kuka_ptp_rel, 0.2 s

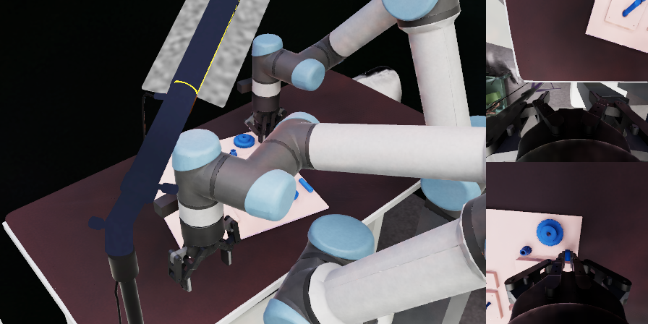R joints -172 -67 114 -137 -90 19, 511 -43 40, 0 0 -100, -19 -98 0, 11. L joints -161 -129 146 -106 -91 19, 149 442 151, -1 -1 -100, 0 -100 1, 85. Camera -401 825 925, 60 -52 -61, -66 -76 -1

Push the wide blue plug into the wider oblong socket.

R: PTP_REL {A1 1.54, A2 -0.52, A3 -1.80, A4 3.01, A5 0.59, A6 1.90}
R: GRIP(0.0)
